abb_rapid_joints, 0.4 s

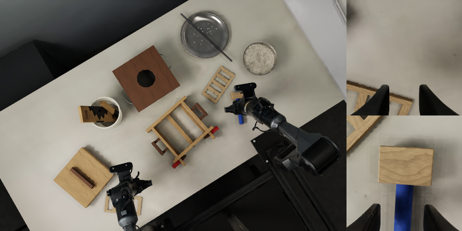R joints 10 88 -32 -3 26 34, 252 -270 39, 24 -3 -97, -38 -92 -7, 37. L joints -4 80 -41 -3 57 8, 202 250 82, -2 -2 -100, -30 -95 3, 26. Camera 247 52 1331, 8 -5 -100, -52 -86 0
T_ROB_R: MoveAbsJ [9.6,88.2,-31.8,-3.4,25.8,33.7], vmax, fine, tool0;
T_ROB_R: g_MoveTo 37.2;
T_ROB_L: MoveAbsJ [-3.8,80.2,-41.3,-2.9,56.9,8.2], vmax, fine, tool0;
T_ROB_L: g_MoveTo 25.7;

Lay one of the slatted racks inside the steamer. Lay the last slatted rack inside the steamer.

T_ROB_R: MoveAbsJ [9.2,87.3,-40.9,-0.8,37.5,23.2], vmax, fine, tool0;
T_ROB_R: g_MoveTo 25.2;
T_ROB_L: MoveAbsJ [7.8,75.7,-33.5,-2.0,53.4,30.8], vmax, fine, tool0;
T_ROB_L: g_MoveTo 24.7;
